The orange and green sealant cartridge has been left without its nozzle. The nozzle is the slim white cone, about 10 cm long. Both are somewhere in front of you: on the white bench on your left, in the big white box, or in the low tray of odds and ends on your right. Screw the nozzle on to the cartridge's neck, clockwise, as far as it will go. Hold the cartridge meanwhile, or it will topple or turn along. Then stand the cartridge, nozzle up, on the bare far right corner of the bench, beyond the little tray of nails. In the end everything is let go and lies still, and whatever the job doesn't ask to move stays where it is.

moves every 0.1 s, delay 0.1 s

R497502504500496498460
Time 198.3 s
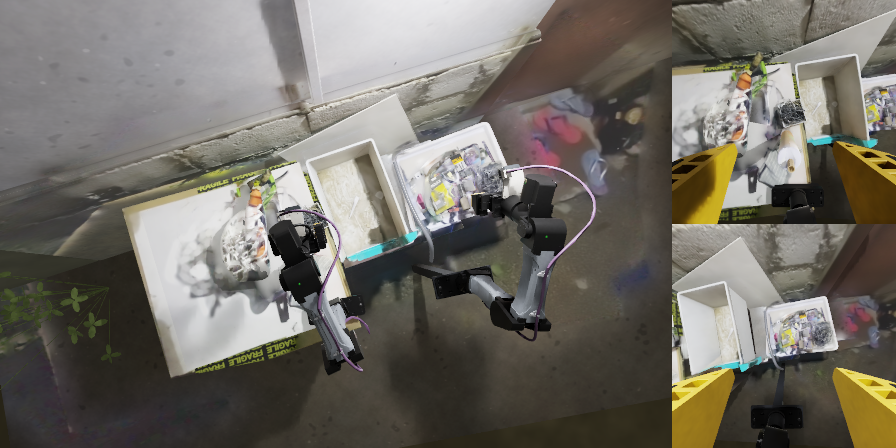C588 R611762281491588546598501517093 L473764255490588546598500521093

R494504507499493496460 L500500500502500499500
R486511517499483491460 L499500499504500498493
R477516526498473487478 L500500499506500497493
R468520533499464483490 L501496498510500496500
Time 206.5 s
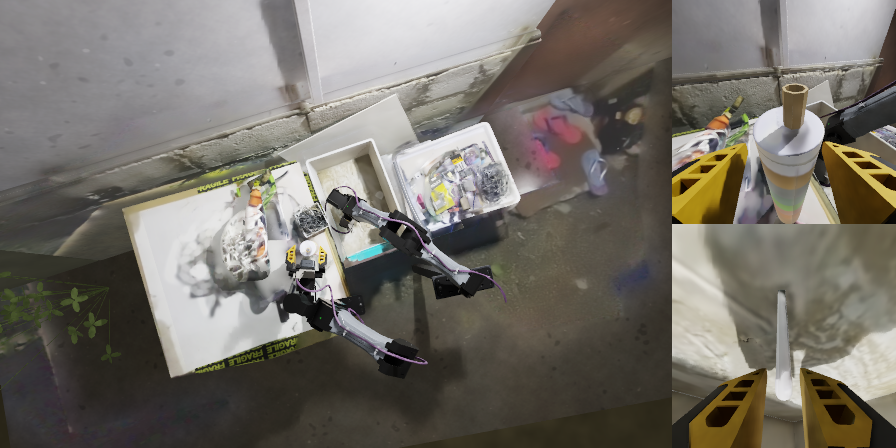C588 R519887287512596526407502536028 L477798244505513599600501495072

hold
hold
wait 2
R501500499500500500473 L500499500501500500460
R501500499500500500473 L500499500501500500460
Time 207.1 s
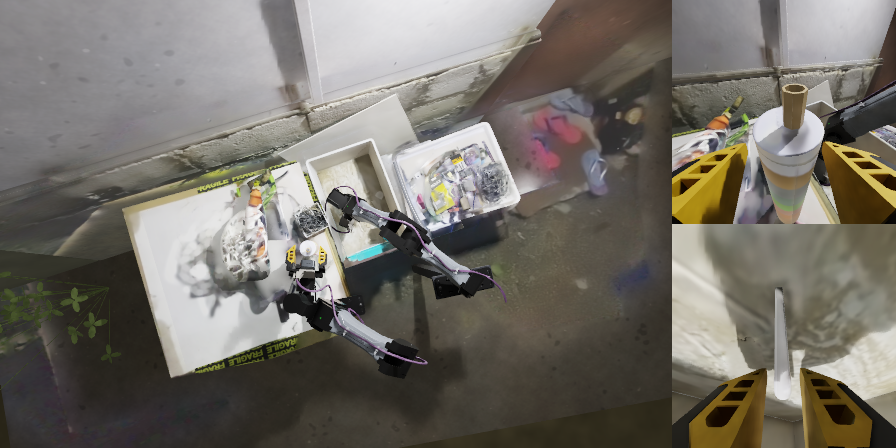C588 R519887287511596526407501536022 L477798244505513599600501495061

R501500499500500500485 L500500500500500500460
R502500499500500500485 L500500499500500500460
R502500499500500500485 L500500499500500500460
R502500499 L500500499500500500460
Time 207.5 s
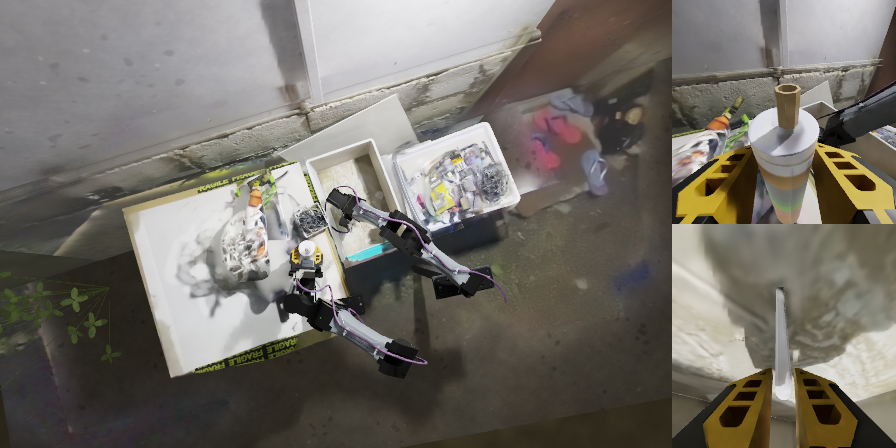C588 R519887288511596526407500536017 L477798244505512599600501495046

R502500498
R502500498
R502500499
R502500499
R502500498
R502500498
R502500499
R502500498
R502499498
R502497499
R502492499
R502487499
R502478499
R502469499
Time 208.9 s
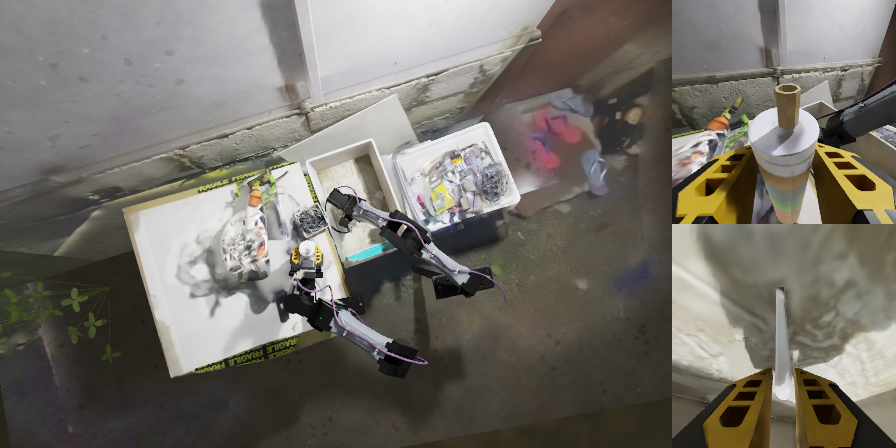C588 R519887288510596527407500536017 L478798244505512599600502494046

R501452500
R498435503
R496417506
R498408506
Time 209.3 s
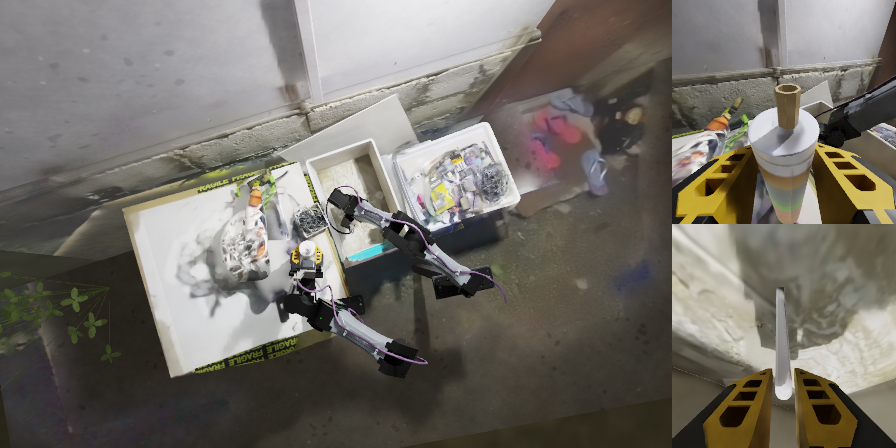C588 R520880287512596526407501536017 L478798244506512599600502494046

R504405503
R509405500499501500490
R511406496501504505490
R509405495504508512490
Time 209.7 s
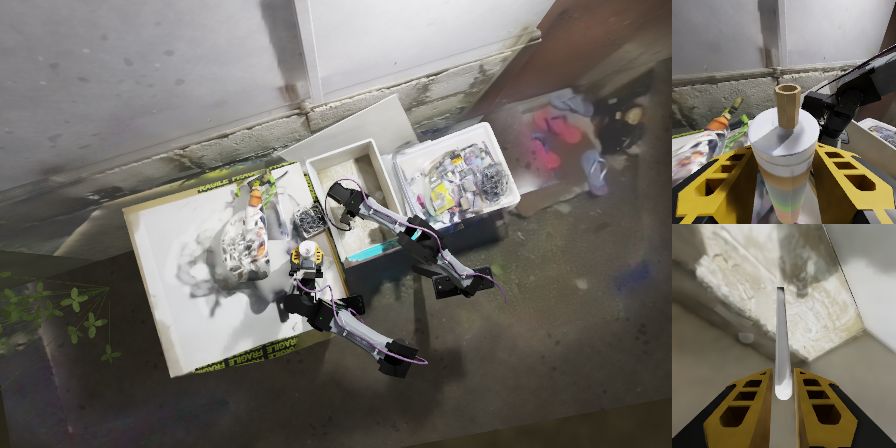C588 R520855289509596528407498537017 L478798244506512599600502494046

R509406489508515525490
R510411484510520534490
R510419480511523543490
R502421482513524551490
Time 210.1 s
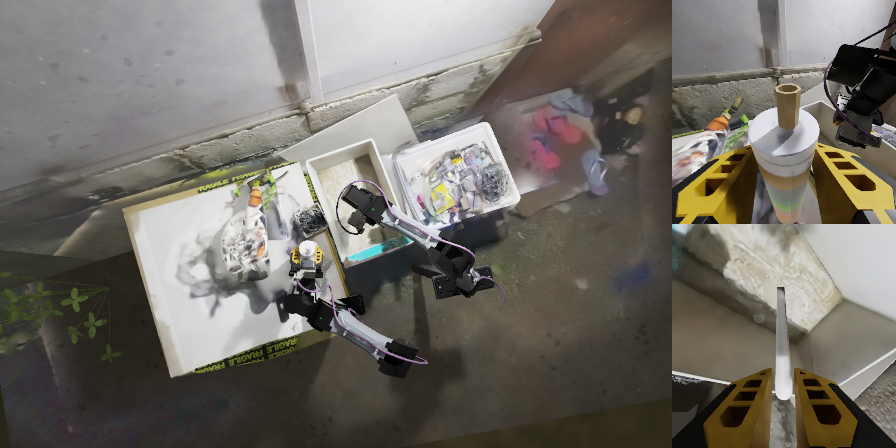C588 R528830284498594535415480549017 L478798244506512599600502494046

R497423482512524557490 L500498501
R492421483510523561490 L500496501
R485418482507520564490 L500491501
R482415481504518566490 L500486501
